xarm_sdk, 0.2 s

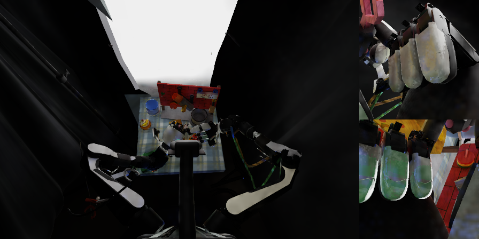R 380 -40 163, 21 95 23, -11 -21 97, 32, tips 49 107 69, 59 57 80, 27 85 -5, 45 78 -12, 57 81 -32. L 398 -2 173, 42 -74 -53, 37 -39 84, 23, tips 37 -97 72, 40 -52 78, 18 -76 6, 34 -76 -8, 48 -75 -21. Camera -30 3 1076, 47 2 -88, 1 -100 -1
right.set_servo_cartesian([379.9, -39.9, 163.0, 76.6, 3.3, 166.7])
right.set_gripper_position(285)
right.move_thumb(49.1, 106.9, 69.1)
right.move_index(59.0, 57.1, 79.6)
right.move_middle(27.1, 84.9, -4.5)
right.move_ring(45.1, 78.2, -12.1)
right.move_little(56.7, 80.5, -31.7)
left.set_servo_cartesian([398.1, -1.6, 172.8, 121.9, 6.7, 33.5])
left.set_gripper_position(201)
left.move_thumb(37.3, -97.3, 71.9)
left.move_index(40.0, -52.1, 78.2)
left.move_middle(18.5, -76.1, 5.6)
left.move_ring(33.6, -75.6, -7.9)
left.move_little(48.4, -75.3, -21.1)

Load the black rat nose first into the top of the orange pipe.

right.set_servo_cartesian([377.5, -51.9, 160.2, 76.6, 3.3, 166.7])
right.set_gripper_position(336)
right.move_thumb(49.1, 106.4, 69.0)
right.move_index(59.0, 57.5, 79.4)
left.set_servo_cartesian([411.9, 8.4, 185.3, 123.2, 4.0, 33.9])
left.set_gripper_position(0)
left.move_thumb(37.3, -97.3, 72.0)
left.move_middle(18.4, -76.0, 5.5)
